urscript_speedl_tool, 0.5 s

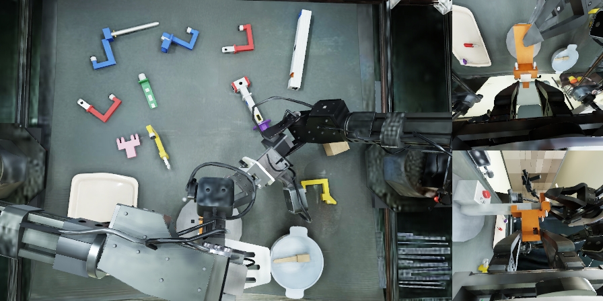R 4 525 -71, -71 -1 -70, 2 -100 0, 36. L -2 480 -154, 0 98 -22, 100 -1 -2, 34. Camera 699, 5 100 7, 100 -5 0

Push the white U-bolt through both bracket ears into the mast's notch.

speedl(in_tool([0.000, 0.000, 0.000, 0.00, 0.00, 0.00]), a=5) # right
rq_move(255) # right
speedl(in_tool([0.006, -0.008, -0.081, 0.04, 0.09, -0.06]), a=5) # left
rq_move(89) # left
